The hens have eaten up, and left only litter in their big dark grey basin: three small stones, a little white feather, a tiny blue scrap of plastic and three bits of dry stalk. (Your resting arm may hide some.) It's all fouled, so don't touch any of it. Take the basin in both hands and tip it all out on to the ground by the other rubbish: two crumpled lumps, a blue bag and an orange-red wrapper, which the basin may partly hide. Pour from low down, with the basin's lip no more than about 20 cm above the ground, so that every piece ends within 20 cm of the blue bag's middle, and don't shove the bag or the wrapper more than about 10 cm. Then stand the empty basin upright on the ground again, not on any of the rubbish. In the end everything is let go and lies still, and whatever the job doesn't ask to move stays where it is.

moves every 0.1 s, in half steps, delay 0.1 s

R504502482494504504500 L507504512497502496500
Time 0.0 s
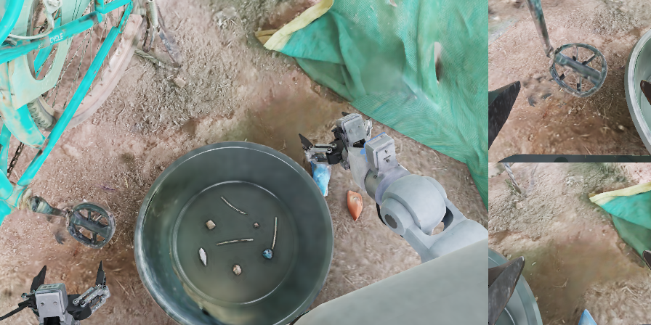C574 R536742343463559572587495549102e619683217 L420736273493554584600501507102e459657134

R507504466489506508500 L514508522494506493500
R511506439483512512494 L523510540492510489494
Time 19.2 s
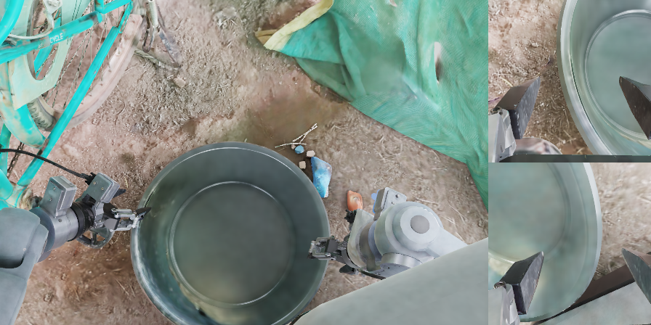C574 R538755272476597495594521472072e631676220 L446755305548579539579481442071e402656194

hold
hold
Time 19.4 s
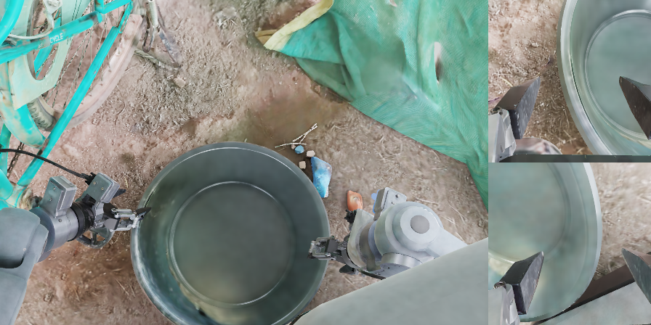C574 R538755272476597495594521472072e631676220 L446755305548579539579481442071e402656194

done
